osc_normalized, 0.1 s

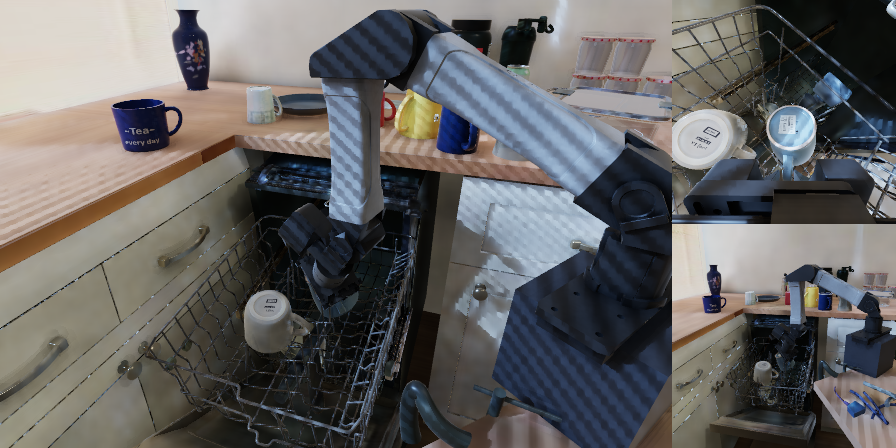R 391 78 -230, 63 -32 -71, -16 -94 29, 21. Camera -104 424 261, 72 -50 -47, -57 -82 0

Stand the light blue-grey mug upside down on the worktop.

[0.003, -0.011, -0.023, 0.000, 0.000, 0.000, 0.40]
